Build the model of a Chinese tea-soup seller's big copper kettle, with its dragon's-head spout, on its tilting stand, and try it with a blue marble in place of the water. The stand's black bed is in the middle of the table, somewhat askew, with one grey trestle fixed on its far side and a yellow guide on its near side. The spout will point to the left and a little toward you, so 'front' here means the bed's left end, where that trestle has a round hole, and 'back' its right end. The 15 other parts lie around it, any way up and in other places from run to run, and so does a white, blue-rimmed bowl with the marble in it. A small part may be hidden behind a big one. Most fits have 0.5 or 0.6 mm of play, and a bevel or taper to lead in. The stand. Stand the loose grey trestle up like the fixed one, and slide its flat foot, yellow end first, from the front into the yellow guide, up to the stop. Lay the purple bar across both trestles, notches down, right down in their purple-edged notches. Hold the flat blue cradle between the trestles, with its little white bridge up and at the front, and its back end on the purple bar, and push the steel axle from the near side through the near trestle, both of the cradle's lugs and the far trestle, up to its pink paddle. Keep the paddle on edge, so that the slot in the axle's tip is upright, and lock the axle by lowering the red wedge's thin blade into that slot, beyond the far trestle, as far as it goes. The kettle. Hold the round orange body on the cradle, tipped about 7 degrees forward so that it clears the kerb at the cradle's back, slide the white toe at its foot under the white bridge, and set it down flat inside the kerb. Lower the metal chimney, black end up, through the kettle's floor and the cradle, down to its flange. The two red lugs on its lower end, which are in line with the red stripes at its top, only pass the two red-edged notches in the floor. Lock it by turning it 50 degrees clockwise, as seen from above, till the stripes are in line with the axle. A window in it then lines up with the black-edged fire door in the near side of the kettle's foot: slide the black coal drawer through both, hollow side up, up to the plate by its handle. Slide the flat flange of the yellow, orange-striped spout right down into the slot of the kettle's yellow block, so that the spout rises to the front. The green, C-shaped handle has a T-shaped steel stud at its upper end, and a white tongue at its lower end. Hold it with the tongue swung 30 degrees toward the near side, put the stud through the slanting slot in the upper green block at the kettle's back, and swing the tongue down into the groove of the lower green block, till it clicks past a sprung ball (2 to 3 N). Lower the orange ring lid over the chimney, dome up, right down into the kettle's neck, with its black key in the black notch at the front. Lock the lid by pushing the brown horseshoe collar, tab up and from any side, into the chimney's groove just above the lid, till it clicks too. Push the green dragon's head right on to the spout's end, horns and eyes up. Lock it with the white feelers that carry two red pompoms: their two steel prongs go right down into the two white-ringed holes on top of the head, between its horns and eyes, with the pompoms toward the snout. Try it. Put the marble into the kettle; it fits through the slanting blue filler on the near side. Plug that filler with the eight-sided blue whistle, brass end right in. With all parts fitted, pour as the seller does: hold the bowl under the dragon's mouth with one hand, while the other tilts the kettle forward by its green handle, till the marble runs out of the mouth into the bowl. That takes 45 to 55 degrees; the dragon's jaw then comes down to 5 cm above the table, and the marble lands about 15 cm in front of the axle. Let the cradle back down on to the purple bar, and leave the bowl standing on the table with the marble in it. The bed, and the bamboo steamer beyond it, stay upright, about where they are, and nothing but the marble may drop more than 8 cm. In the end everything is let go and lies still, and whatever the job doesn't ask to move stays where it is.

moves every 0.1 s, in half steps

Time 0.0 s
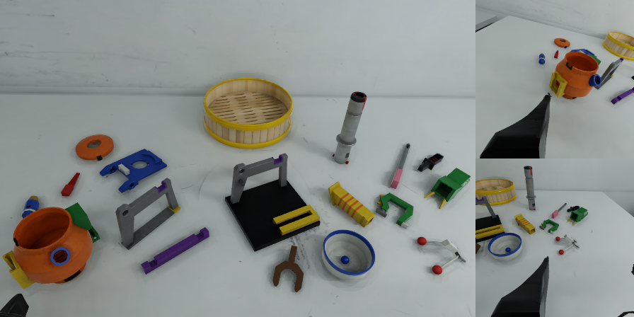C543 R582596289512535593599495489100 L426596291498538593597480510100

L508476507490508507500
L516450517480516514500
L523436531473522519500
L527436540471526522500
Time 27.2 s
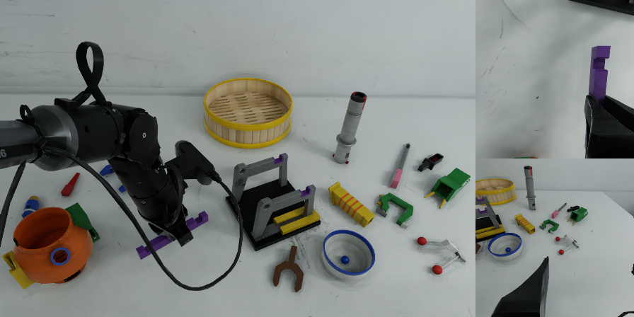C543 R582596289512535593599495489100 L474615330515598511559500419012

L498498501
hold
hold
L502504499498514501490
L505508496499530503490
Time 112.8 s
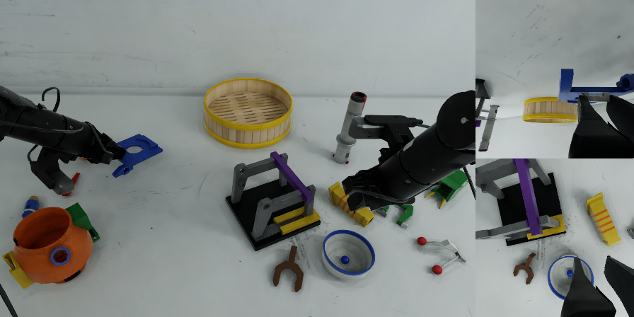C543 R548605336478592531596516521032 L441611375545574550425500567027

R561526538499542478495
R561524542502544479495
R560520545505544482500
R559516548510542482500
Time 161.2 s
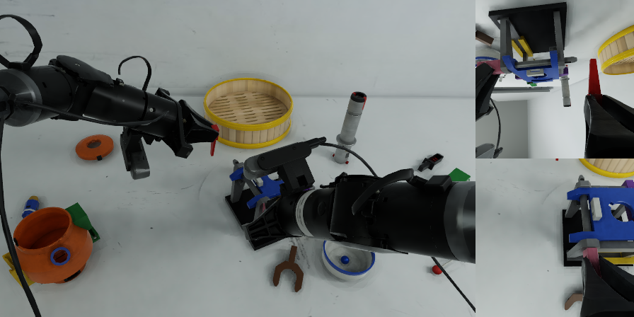C543 R512606332474576559591498542012 L489589361575557534464493593013

L541504499484494483490
L540506497485496487490
L535506499488496488490
L531508501489496490490
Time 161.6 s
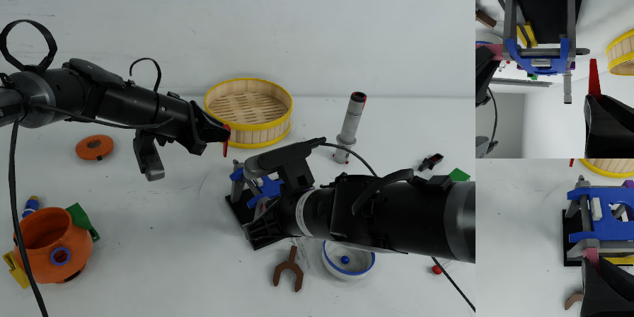C543 R512606332474576559591498542012 L494589361578554532461501592013

L528508503491496489490
L528508503491496491490
L528506503491496491490
L521506502492496493490
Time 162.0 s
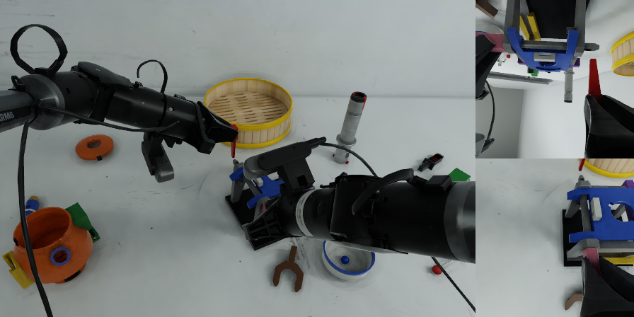C543 R512606332474576559591498542012 L497589361579552531460506592013

L516506501493496494490
L512506501497498497490
L510508502
L510508502
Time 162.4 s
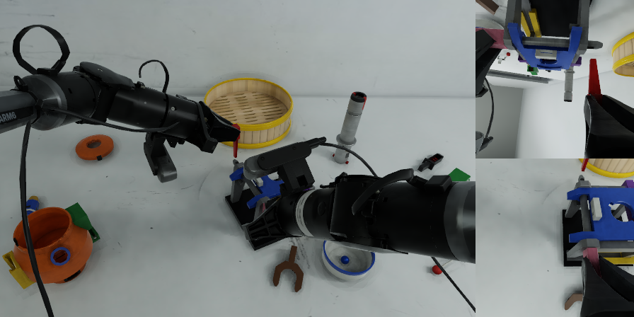C543 R512606332474576559591498542012 L498589361580552531459507591013

L510508502
L507506501
L504504500
hold
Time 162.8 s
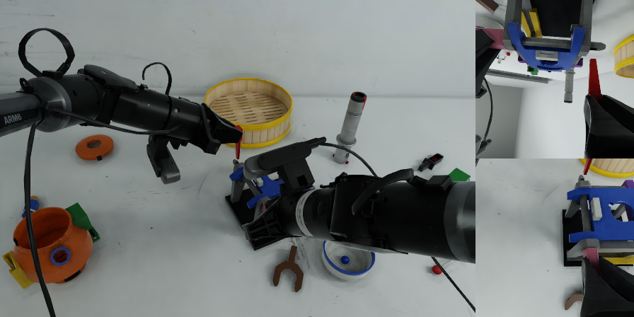C543 R512606332474576559591498542012 L499590361580552531459508591013

hold
hold
hold
L498506501499500498490
L498512501
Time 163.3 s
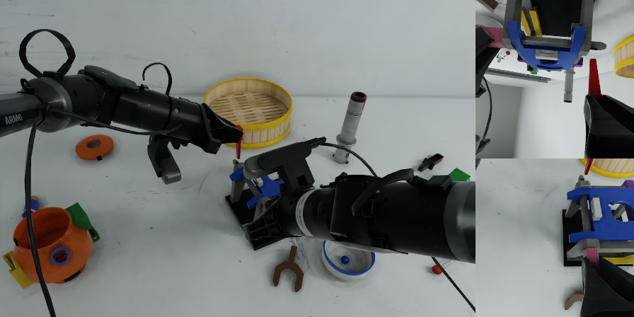C543 R512606332474576559591498542012 L499590361580551531459509591013

L498516501
L496516500
L495512498
L495510498
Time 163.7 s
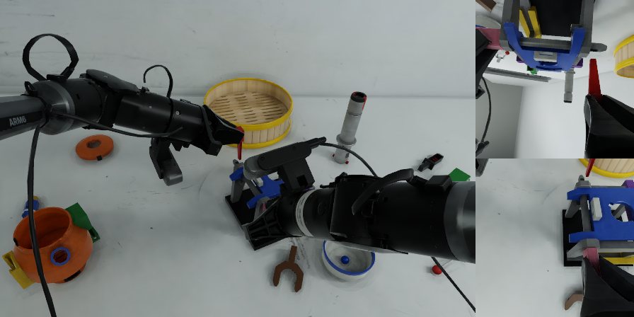C543 R512606332474576559591498542012 L500591362581550531459509591013

L495510498
L495510498
L495510498
L495506498
L496504500
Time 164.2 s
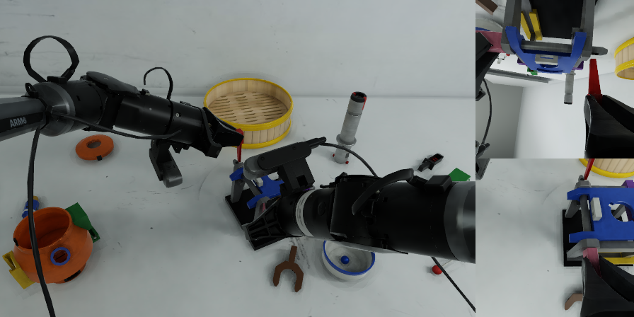C543 R512606332474576559591498542012 L499592361581551531459509591013

hold
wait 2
L497502499501500497490
L496502500
hold
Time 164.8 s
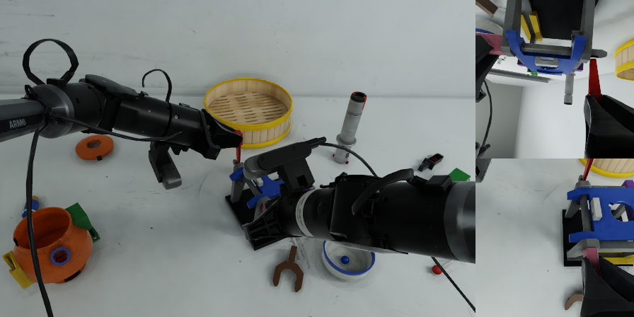C543 R512606332474576559591498542012 L499592361581550531459509591013

hold
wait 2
L499500498
L499504498
L500506500
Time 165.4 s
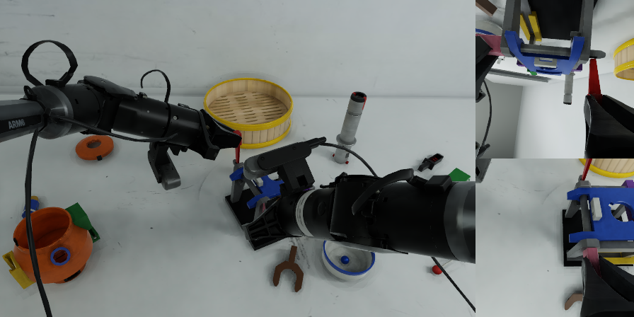C543 R512606332474576559591498542012 L499592361581550531459509591013

L502508499
L502508499
L500510500
L500510500
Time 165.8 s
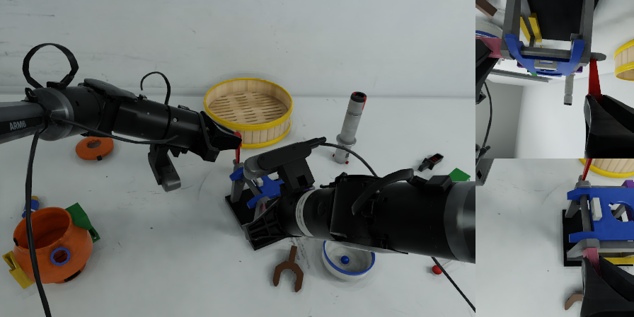C543 R512606332474576559591498542012 L499593361581549531460509591013

L500512500
L503510501
L501506502
hold
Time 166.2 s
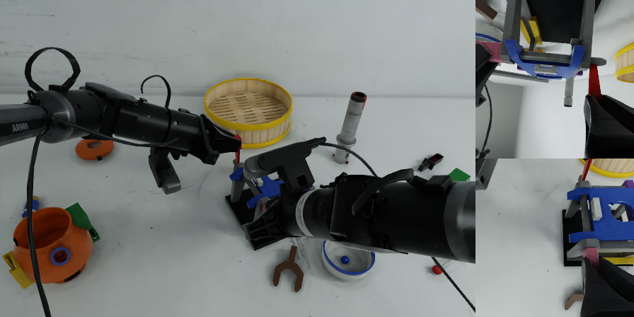C543 R512606332474576559591498542012 L499595361581550531460510591013

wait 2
L502510499502498499508
L505518496
L504522498
L502520499
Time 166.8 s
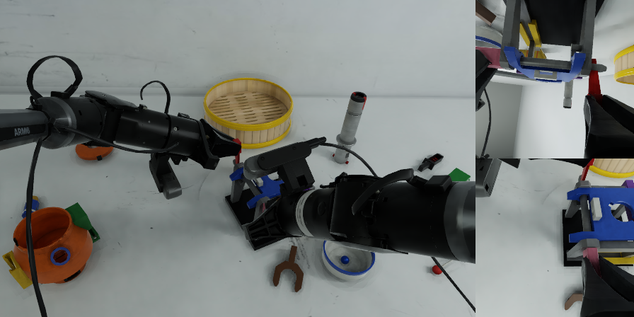C543 R512606332474576559591498542012 L499597361581549532459510591013

L503516501
L503514501
L501516502505500502500
L499516503500500500500
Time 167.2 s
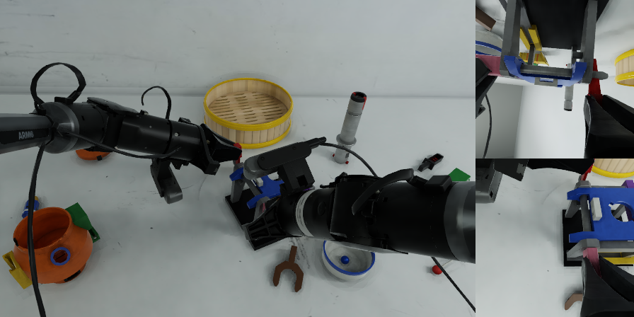C543 R512606332474576559591498542012 L499599360582548532459509591014

L498516505493500499500
L500512504496498500500
L503512501501500502500
L501512502
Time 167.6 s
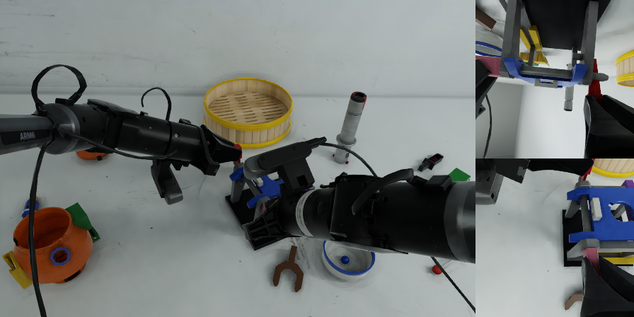C543 R512606332474576560591499542012 L499599360582548531460509591013

L499512503
L499512503
L499512503
L501510502
L501510502
L501508502
L501508502
L501508502
L501508502
L501506502
L501506502
L501506502
L501506502
L501506502
L501506502
L501506502
R500502500500500500521 L500506500498498501526
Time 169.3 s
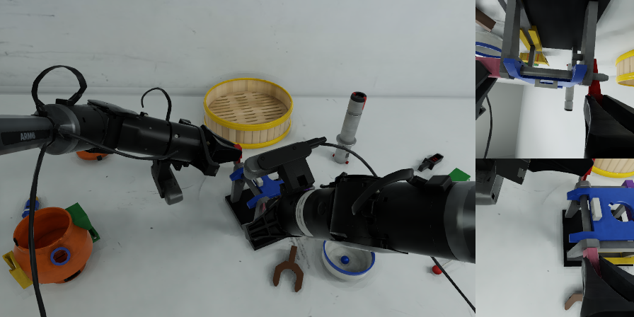C543 R512606332474576560591498542016 L499600361582548532459509591019

R500502500500500500521 L500506500498500501526
R502502499498502501511 L501498497500500500514
R504504498 L505490491
R508494490 L492486488
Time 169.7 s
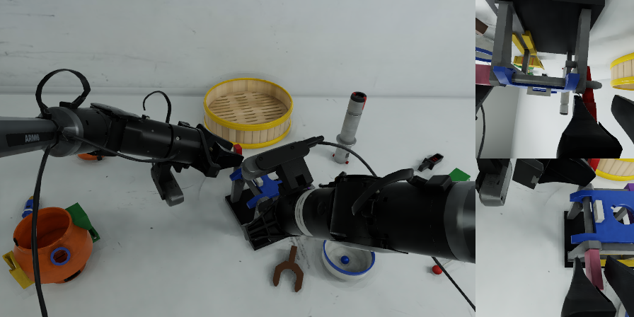C543 R511606332473575560590498544032 L498602362580549534457509590038

R512484483 L480480485
R517472475 L464472479
R521470469 L452462478
R520476467 L436448481
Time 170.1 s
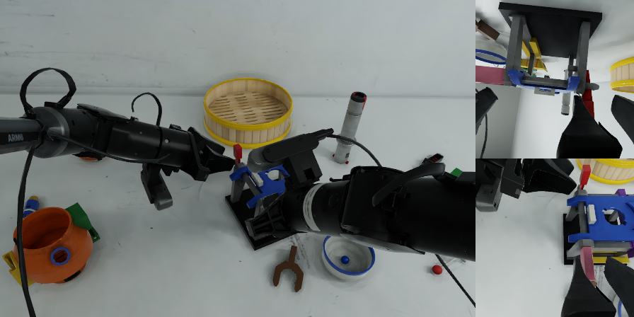C543 R512601331472575560590499543032 L495602359580550532458510590038

R518482468 L427444480506500499500
R519486469 L418446480
R516494477 L442458485
R530498489496506495500 L443460480505500502500
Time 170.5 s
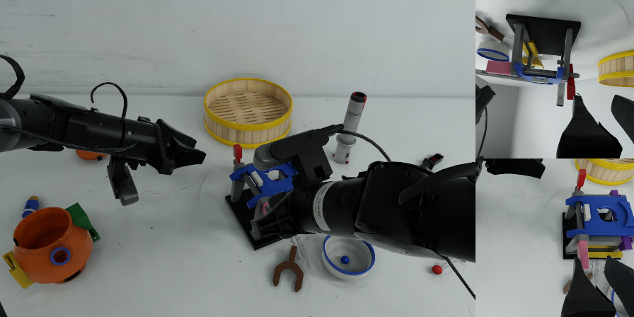C543 R514597327472575561590499543032 L482596357580550534456509589038

R545498497496508495500 L434460475506500504500
R556498503496512495500 L423456471508500503500
R547500503496510495500 L443462480507500501500
R549500502496512495500 L443464476508498503516
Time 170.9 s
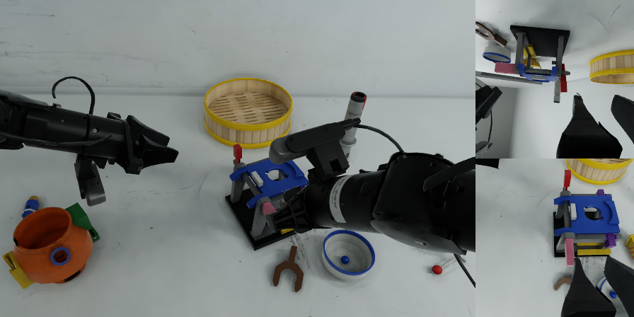C543 R519595328475575561592498540032 L471592354578551536455507589042

R555500501497512497500 L436464470509498505516
R563498502495514498500 L424462464510498507507
R548502498495510498500 L443468476509498505500
R531504495495506498500 L443472471510498507500
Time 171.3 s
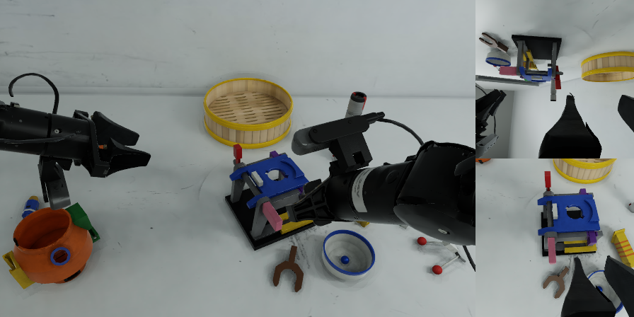C543 R526593329478575562593498536032 L461589350575553539452503588053

R516508493497504497500 L438472465510498507500
R514508492497504497500 L426470459510496508500
R512510492495504498500 L445474470510498507500
R512508492497504497500 L447478467509496509500
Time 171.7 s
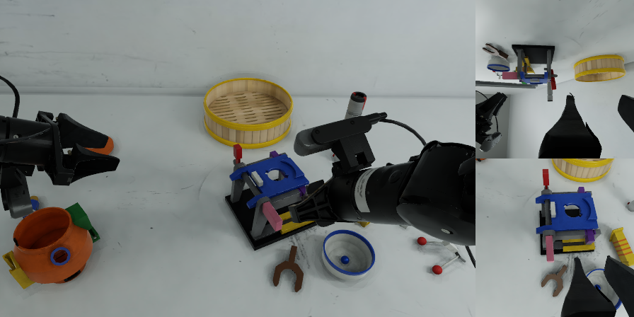C543 R527593329479576562594497535032 L450587345571554544449497586053

R511506495 L440480459509496511500
R507504497 L429480451509494511500
L447482465509496509500
L449488462509496509500
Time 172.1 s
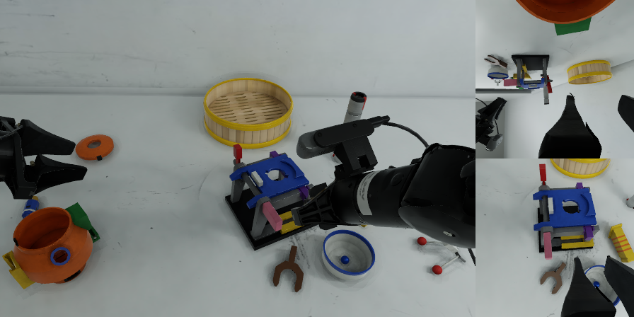C543 R528594328480577561594497534032 L440586340566557548446491584053

L444492455508496512500
L432494447508494514500
L451492461508496512500
L452498458507496510500
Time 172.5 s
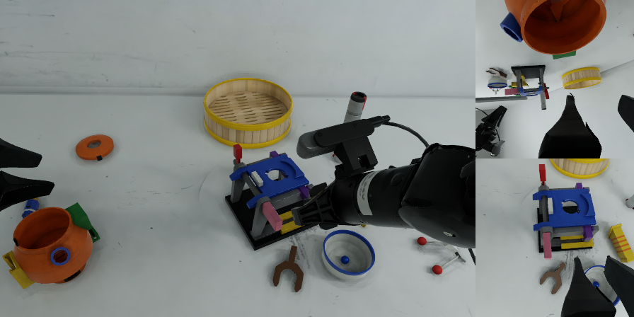C543 R528594328480577561594497534032 L430587333561560553444486581053

L449504451505494511500
L438508442506492513500
L457502458505494511500
L461510458502496510500
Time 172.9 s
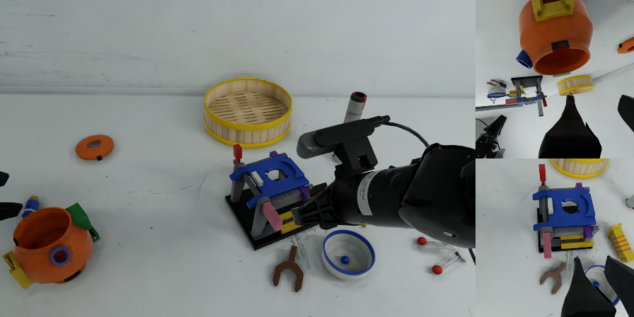C543 R528594328480577561594497534032 L421589326554562556440482578053

L459520453500494509500
L450528444500492509500
L465518457501496506500
L472526458496498502500
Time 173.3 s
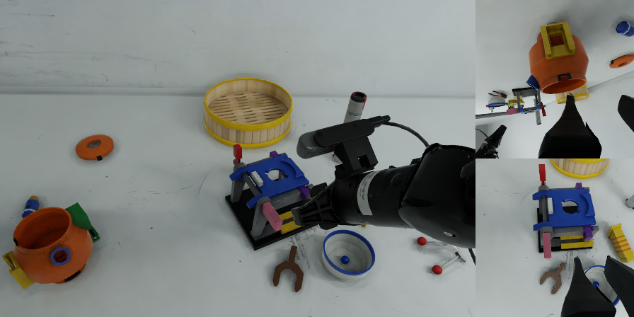C543 R528594328480577561594497534032 L414594319550565558437481576053

L476534456493498494500
L477542455490496492500
L482540460492496493500
L490534469493498490500
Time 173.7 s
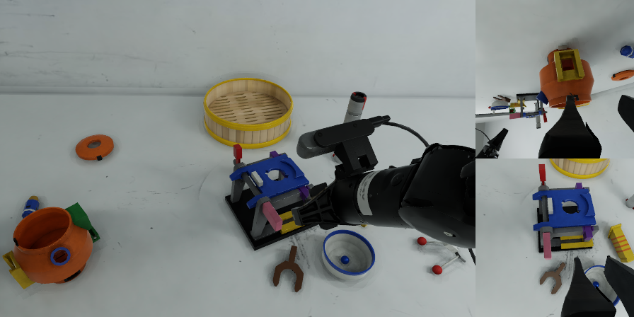C543 R528594328480577561594497534032 L410602313550566555435487575053

L495528476492500488500
L500524480492500488500
L502518481495500489500
L504514485496500491500
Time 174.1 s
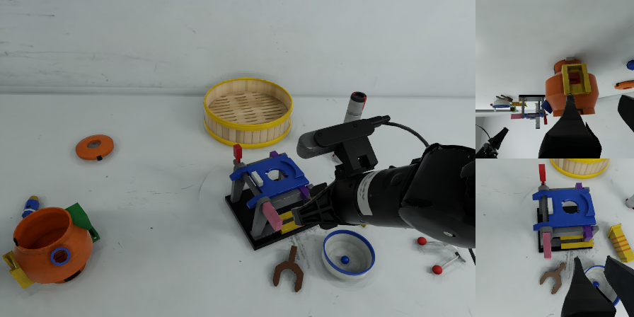C543 R528594328480577561594497534032 L409607310554566553433494574053

L502510486496500491500
L503510488496500491500
L503510488496500491500
L503508488497500493500
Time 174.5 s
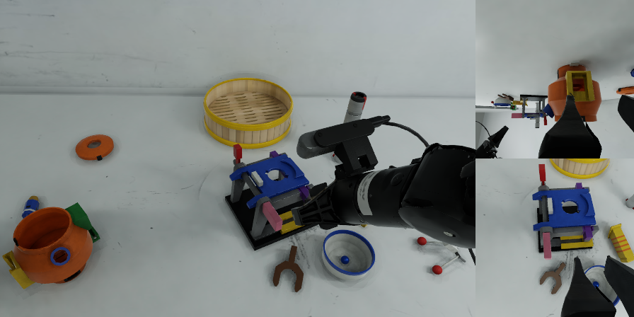C543 R528594328480577561594497534032 L409609309556565552433499574053

L504504489499502494500
L503498492
L504496494
L505494496
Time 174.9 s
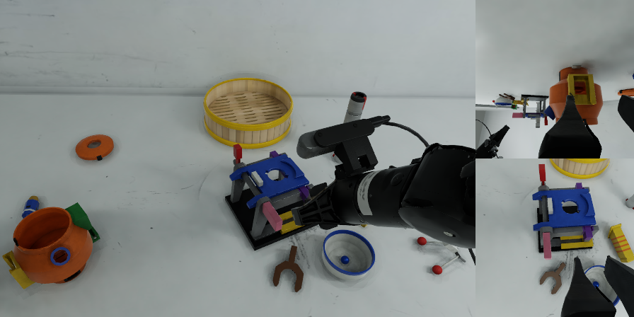C543 R528594328480577561594497534032 L409610308557565551433500574053

L505494496
L505494496
L503494497
L501496497
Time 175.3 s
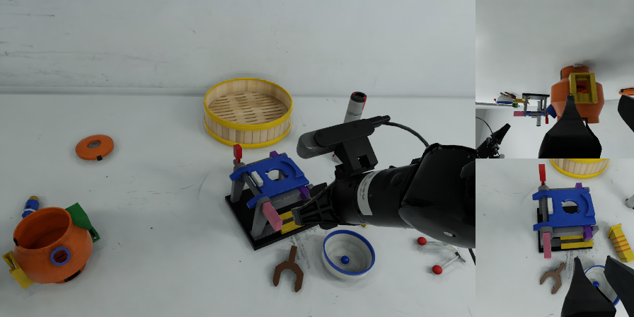C543 R528594328480577561594497534032 L410610308558564551433501575053

hold
hold
hold
L514512511
L523524520
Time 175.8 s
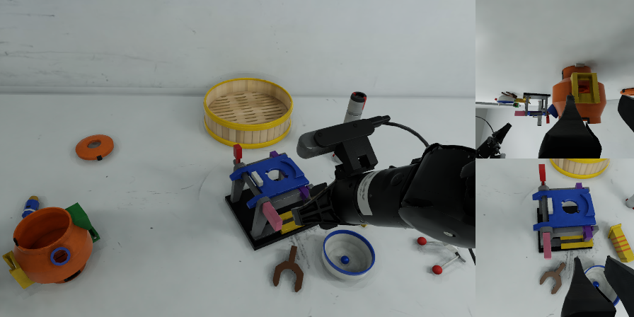C543 R528594328480577561594497534032 L411610308559563550434501575053

L525530526
L514524522
L510522522
L510520522
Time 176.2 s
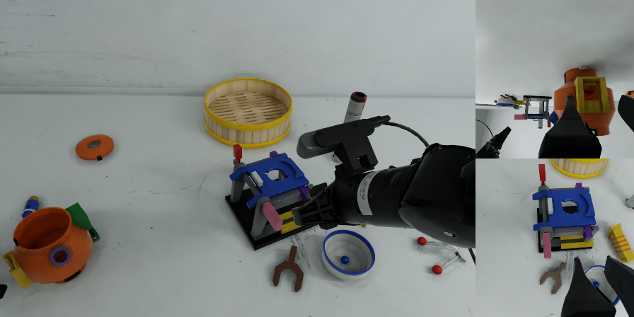C543 R528594328480577561594497534032 L415614310559563550434501576053

L512520521
L508520518
L507518516
L504514514
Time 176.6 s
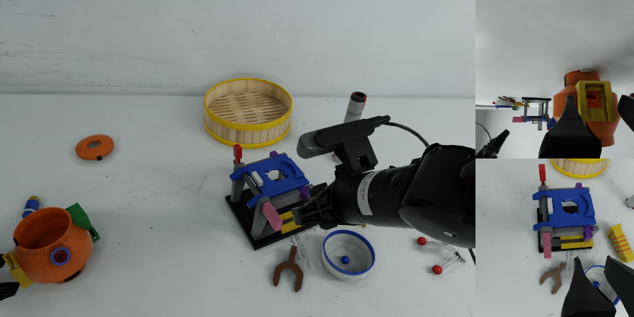C543 R528594328480577561594497534032 L416616312559563550434501575053

L504514514
L506516513
L506516513
L502512510
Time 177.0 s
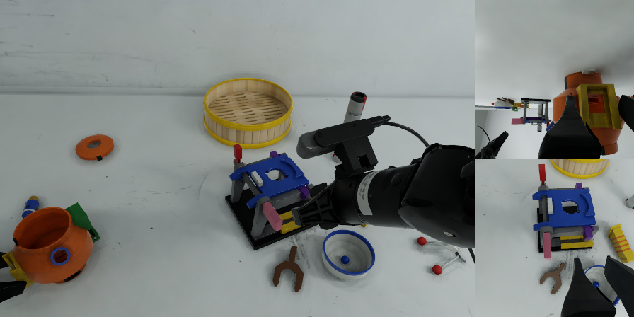C543 R528594328480577561594497534032 L418617313559563551434501575053

L500508509
L499506507
L498506505
L498506505
L498506505
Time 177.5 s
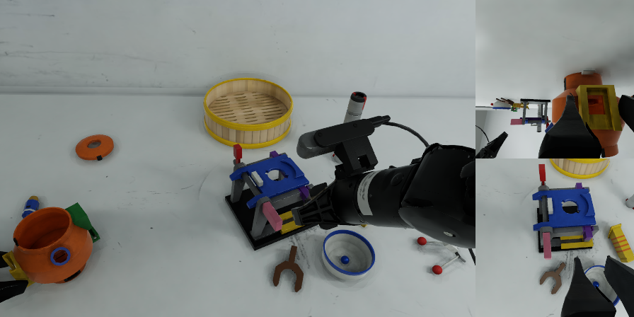C543 R528594328480577561594497534032 L418618314558564551434500575053

L498506505
L499504503
hold
hold
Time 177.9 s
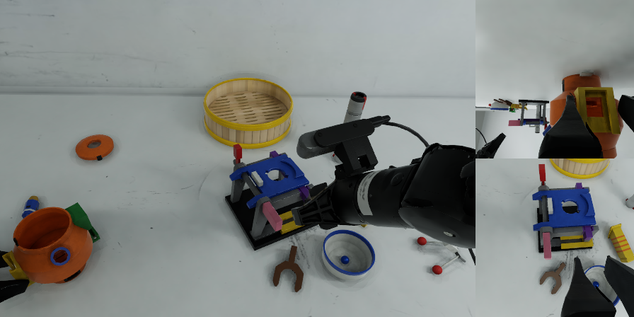C543 R528594328480577561594497534032 L418618314558564551433501574053

hold
L500498500500498500473
L500498500502498499473
L497474499500500500486
